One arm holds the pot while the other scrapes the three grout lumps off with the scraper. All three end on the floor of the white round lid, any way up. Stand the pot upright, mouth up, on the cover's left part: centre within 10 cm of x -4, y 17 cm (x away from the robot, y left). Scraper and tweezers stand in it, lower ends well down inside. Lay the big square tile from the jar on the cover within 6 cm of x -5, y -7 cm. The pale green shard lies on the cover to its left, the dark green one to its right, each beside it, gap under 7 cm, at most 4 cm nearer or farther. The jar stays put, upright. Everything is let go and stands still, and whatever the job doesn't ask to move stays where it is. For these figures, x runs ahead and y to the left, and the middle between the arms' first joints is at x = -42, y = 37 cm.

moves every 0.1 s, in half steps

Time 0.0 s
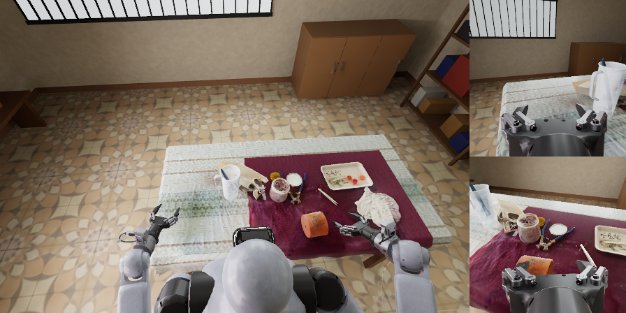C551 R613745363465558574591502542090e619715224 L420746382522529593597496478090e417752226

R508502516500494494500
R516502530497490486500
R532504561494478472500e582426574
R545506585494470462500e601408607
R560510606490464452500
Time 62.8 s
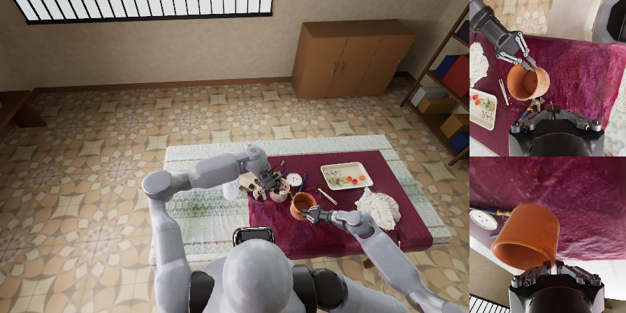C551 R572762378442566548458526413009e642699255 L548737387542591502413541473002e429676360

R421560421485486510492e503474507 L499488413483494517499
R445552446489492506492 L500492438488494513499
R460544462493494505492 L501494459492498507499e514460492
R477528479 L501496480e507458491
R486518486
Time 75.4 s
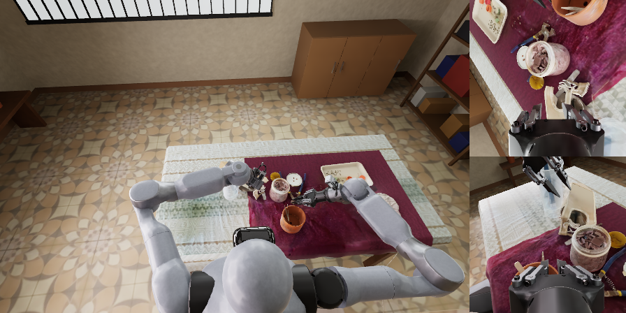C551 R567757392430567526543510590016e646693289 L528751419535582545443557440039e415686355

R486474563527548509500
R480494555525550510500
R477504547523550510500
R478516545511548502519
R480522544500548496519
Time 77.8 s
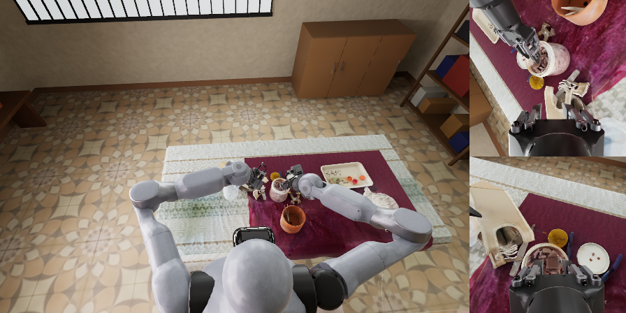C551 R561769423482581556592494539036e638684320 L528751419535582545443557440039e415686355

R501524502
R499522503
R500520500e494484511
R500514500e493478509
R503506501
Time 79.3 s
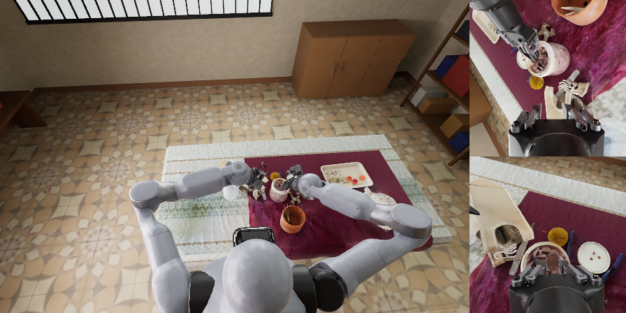C551 R561769423482581556592494539024e636679322 L528751419535582545443557440039e415686355

R499490503e496484501
hold
hold
hold
R500482496
R503468490
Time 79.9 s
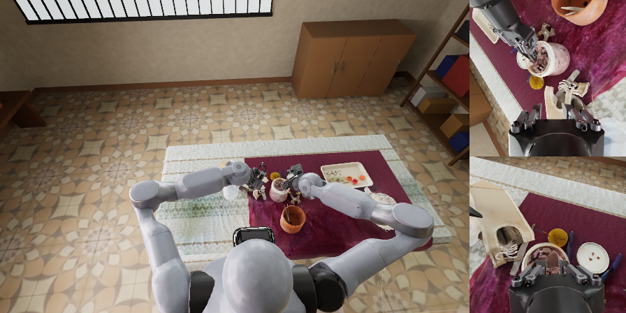C551 R561767422482581556592494539024e637677320 L528751419535582545443557440039e415686355

R522454474502510499500
R542450458502520499500e522492440
R567470440501530502500e531510420
R591492429501538502500
R600520421501544502500
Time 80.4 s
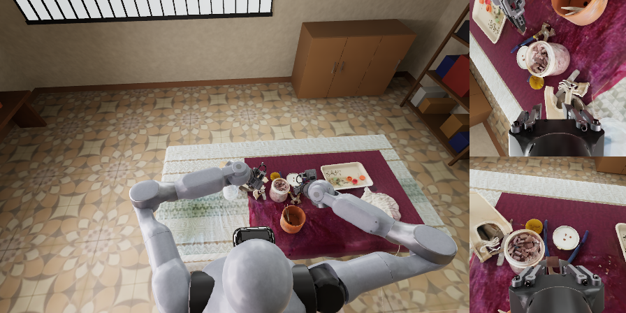C551 R579760410498581559599493514024e643682302 L528751419535582545443557440039e415686355

R597534422501546502500
R596554421498546501500
R595562423498544501500
R591572425498540501500
R587578426501538502500
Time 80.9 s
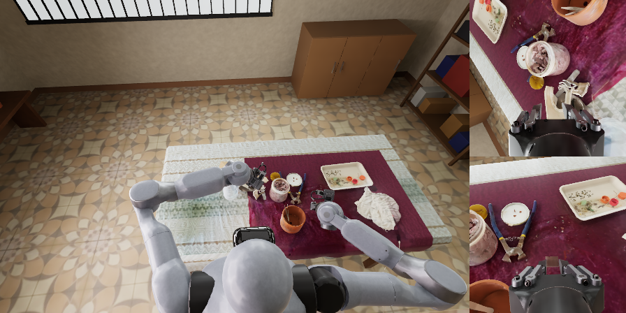C551 R605774391521580556596493474024e646697282 L528751419535582545443557440039e415686355

R566580438498528501500
R551582448496520501500
R531566473500510500500
R515558484
R504536494
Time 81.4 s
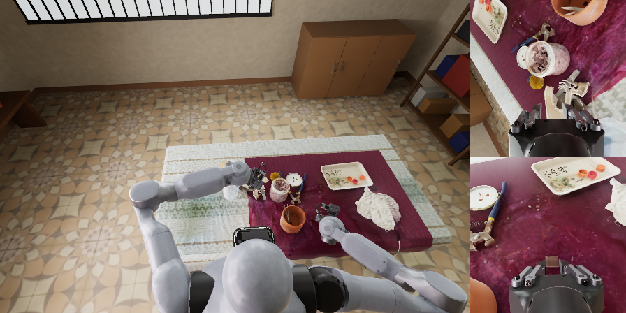C551 R613789383527580553593494463024e646700275 L528751419535582545443557440039e415686355

R505520496
R502508499500500500514
R500504500500500500510
R500500500500500500507
hold
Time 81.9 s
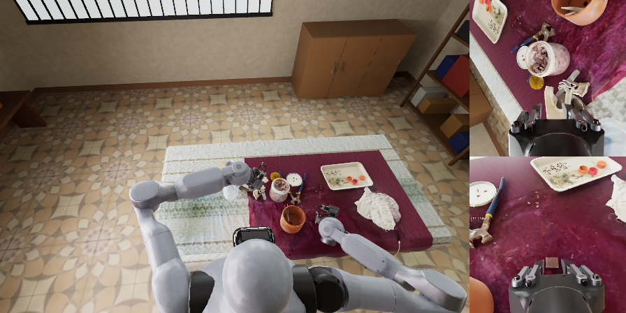C551 R614792383527581553593494463033e646700276 L528751419535582545443557440039e415686355

hold
hold
R503488503
R504476505
R513460529500496500500
R524452551501492502500
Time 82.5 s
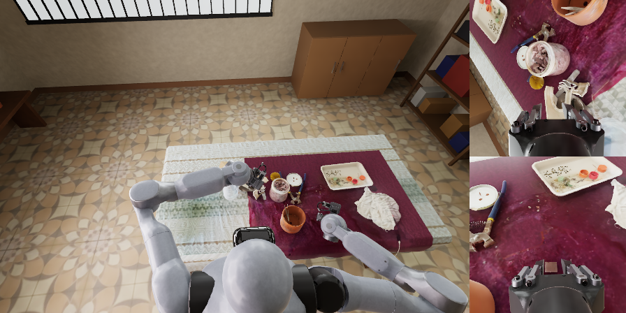C551 R615787385525582552594494465033e646700275 L528751419535582545443557440039e415686355

R549454590501488504500
R564464612501484504500
R579468628501484502500
R581474629499482503500
R587480627501482502500
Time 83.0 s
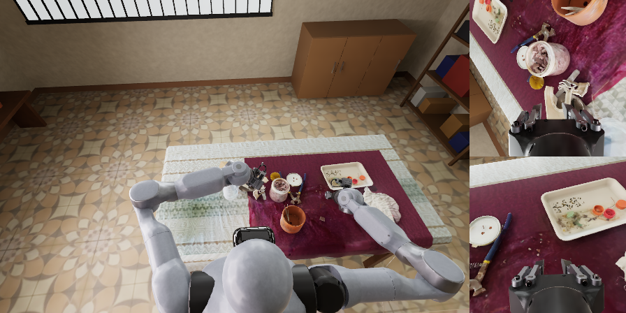C551 R628779415511582556599499483033e646692290 L528751419535582545443557440039e415686355

R594490623500484500500
R594510606498486501500
R593518597498486501500
R578522564497490499500
R559516542497494497500
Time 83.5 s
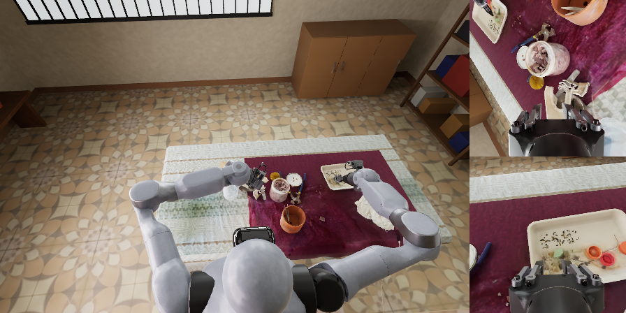C551 R645781438500583556600501497033e640681313 L528751419535582545443557440039e415686355

R532512518
R515504507
R504502499
hold
hold
R500508506
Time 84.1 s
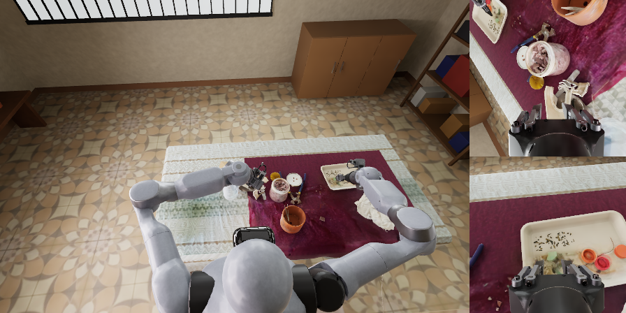C551 R648782440501583556600501497033e639681318 L528751419535582545443557440039e415686355

R500516511
R502530521500502500500
R504540528
R503538525
R505534519
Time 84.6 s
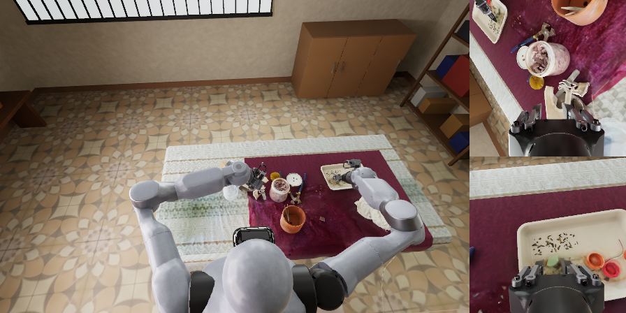C551 R648790445501583555600501497033e635682326 L528751419535582545443557440039e415686355

R504522511e483500528
R501512508e486494520
R503504503
hold
hold
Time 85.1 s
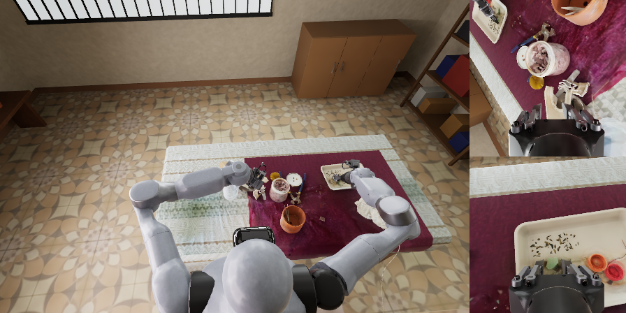C551 R648792447502583556600500497033e633682329 L528751419535582545443557440039e415686355

hold
R500502500500502500482
R500502500500502500482
R499500498500500500487
R497500499500500500495
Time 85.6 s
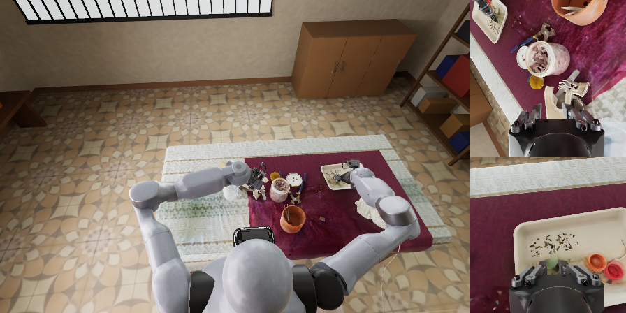C551 R648792447502583556600500496021e633682329 L528751419535582545443557440039e415686355

R498484501500500500495
R500468500500500500495
R503448501502500499505
R504442500
R503462501e499476492
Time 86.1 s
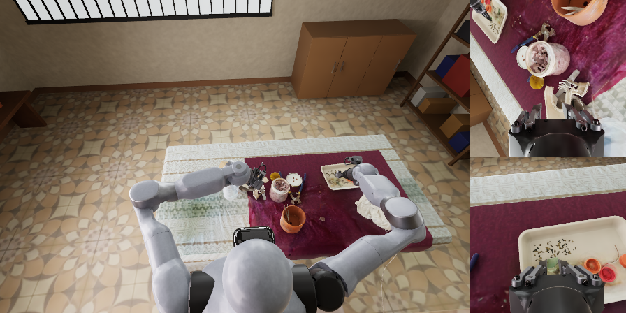C551 R648783447502583556600501496021e634679326 L528751419535582545443557440039e415686355

R501486502e496486501
hold
hold
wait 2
R491496486500494500500
R480494471500488500500
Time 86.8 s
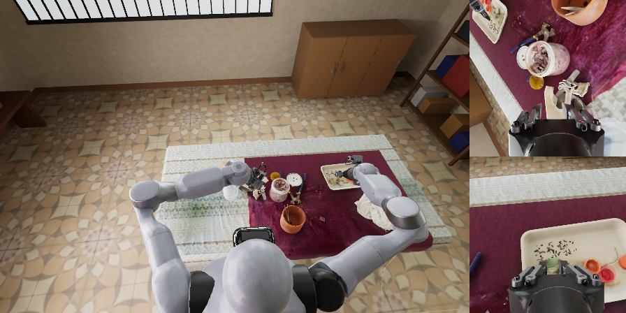C551 R647782445500583556600500499021e635677323 L528751419535582545443557440039e415686355

R458492441501474502500
R437490419501462502500
R423490399499454503500e536500405
R413488394499450503500e534514397
R411492390501450502500
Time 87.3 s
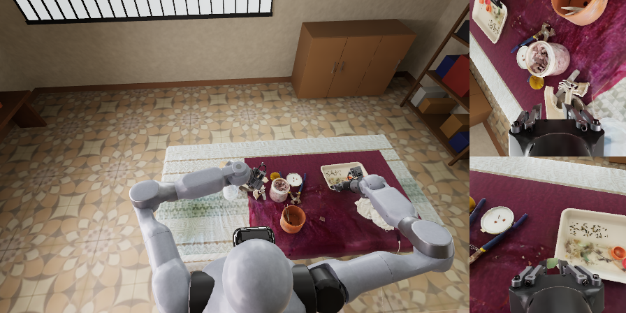C551 R633780425483583552595500532021e642678305 L528751419535582545443557440039e415686355

R411498390501450504500
R409502391501450504500
R411504397501452504500
R408500400504450505500e489604421
R417502401503452503500
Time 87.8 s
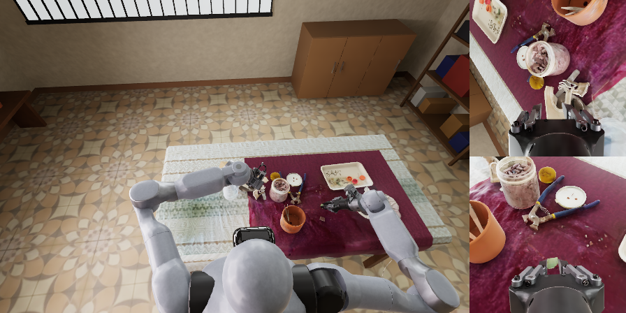C551 R610782393459583537567501574021e645708278 L528751419535582545443557440039e415686355

R438520417501462502500
R454534434501472502500
R475540462500484500500
R487540482498494501500e503486501
R497530493e505482507
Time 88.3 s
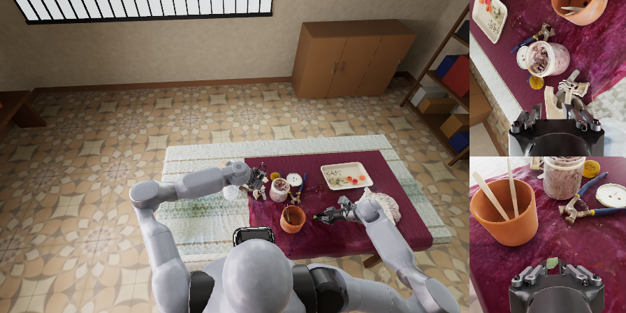C551 R602789382452583530553501585021e644710272 L528751419535582545443557440039e415686355

R502520495
R504510499500500500514
R502504499500500500510
R503500501500500500507
hold
